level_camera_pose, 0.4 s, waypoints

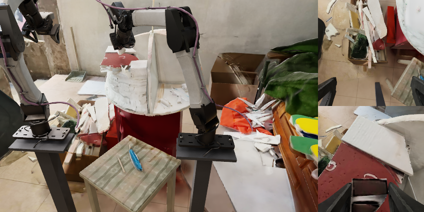R -182 312 1063, -25 63 73, 91 -11 40, 42. L -481 258 966, 1 87 48, 100 2 -5, 90. Camera 1158, 0 52 85, 100 0 0
R454578516475563573591489540042 L380564491501587548600502495090

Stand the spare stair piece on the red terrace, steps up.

R451582517475562574591489539000
